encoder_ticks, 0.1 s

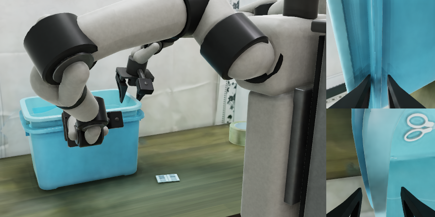R joints -67 18 -60 -76 -40 -27 -68, 544 27 207, 28 7 -96, 21 97 14, 49. L joints -37 81 -66 -125 -19 24 12, 468 244 181, 89 -19 -41, -40 9 -91, 21. Camera -472 627 539, 78 -56 -29, -58 -81 0
1285,2253,1365,1182,1597,1736,1269,49,1627,2969,1296,630,1829,2322,2182,21

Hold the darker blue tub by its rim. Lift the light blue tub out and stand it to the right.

1286,2253,1366,1185,1596,1733,1270,6,1628,2971,1296,629,1825,2323,2175,0
